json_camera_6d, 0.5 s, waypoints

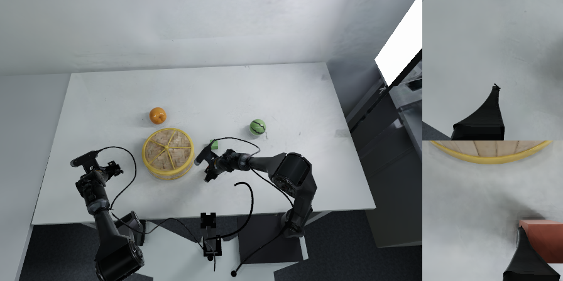R 1 125 1096, -27 26 93, 58 -73 37, 32. L -406 122 961, -25 -1 97, 87 -44 22, 75. Camera 1053, -1 -46 -89
{"right": {"position": [0.001, 0.125, 1.096], "rotation": [-0.770, -0.637, -0.043, 0.580, -0.726, 0.369], "gripper": 0.032}, "left": {"position": [-0.406, 0.122, 0.961], "rotation": [-0.426, -0.896, -0.125, 0.869, -0.444, 0.220], "gripper": 0.075}}

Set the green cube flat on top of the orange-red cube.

{"right": {"position": [0.001, 0.124, 1.090], "rotation": [-0.769, -0.638, -0.035, 0.583, -0.723, 0.372], "gripper": 0.054}, "left": {"position": [-0.406, 0.121, 0.962], "rotation": [-0.422, -0.898, -0.125, 0.871, -0.440, 0.220], "gripper": 0.075}}
